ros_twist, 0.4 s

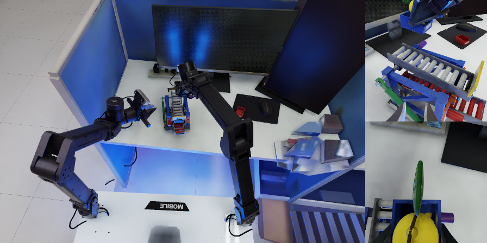R 516 -48 200, 64 15 -76, 21 -98 -1, 37. L 405 90 187, 61 -74 -28, -78 -63 -3, 16. Camera -171 -44 946, 56 0 -83, 4 -100 3

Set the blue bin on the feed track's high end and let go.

right_twist: {linear: {x: -0.024, y: 0.085, z: 0.006}, angular: {x: 0.01, y: -0.02, z: -0.06}}
right_gripper: {position: 0.024}
left_twist: {linear: {x: 0.000, y: 0.000, z: 0.000}, angular: {x: 0.00, y: 0.00, z: 0.00}}
left_gripper: {position: 0.016}
